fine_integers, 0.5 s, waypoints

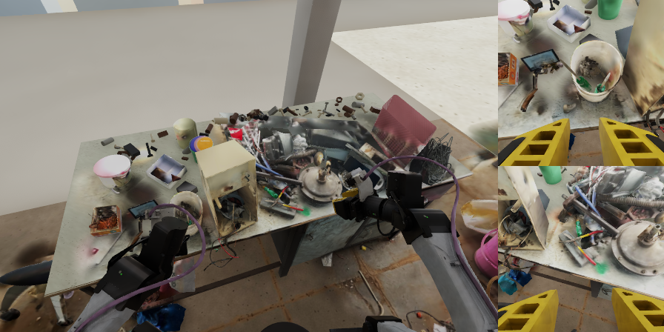R 325 -239 274, 65 47 -60, 55 -83 -5, 43. L 252 264 241, 78 17 -61, 18 -98 -5, 24. Camera -61 63 856, 67 -4 -74, -4 -100 2
32532,-23861,27425,-24693,-7023,-12096,4343,25233,26421,24126,-27032,-2099,-13292,2364

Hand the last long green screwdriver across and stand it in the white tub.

32541,-23850,27443,-24690,-7029,-12093,4424,25148,26558,24491,-26965,-2170,-13428,2412
